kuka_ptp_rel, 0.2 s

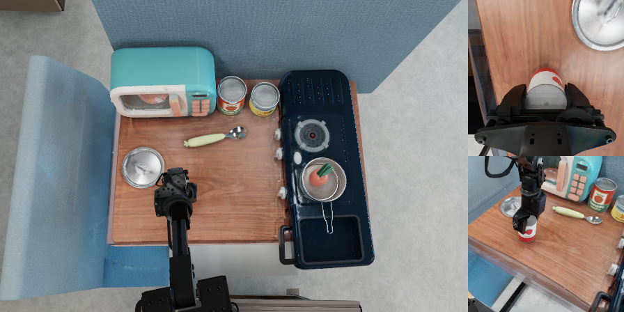R joints 13 12 31 2 45 100, 279 65 56, -2 0 -100, 100 1 -2, 44. Camera 147 3 911, 26 -6 -96, 2 -100 6

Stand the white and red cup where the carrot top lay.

PTP_REL {A1 0.45, A2 0.99, A3 0.02, A4 0.02, A5 -1.03, A6 0.45}
GRIP(0.0)
